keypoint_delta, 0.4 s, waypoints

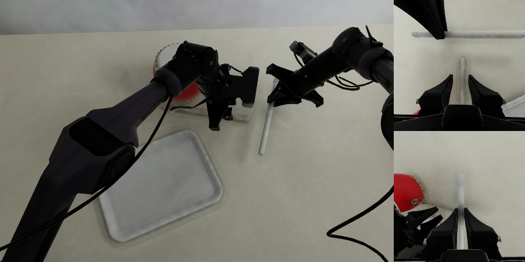R 196 657 440, -50 86 4, 83 50 -25, 12. L 82 665 415, 39 92 7, -19 15 -97, 35. Camera 706, 0 88 47, 100 0 0

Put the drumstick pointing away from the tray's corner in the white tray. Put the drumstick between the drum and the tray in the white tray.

R500500500510506497490494503 L498527500498501495502499503
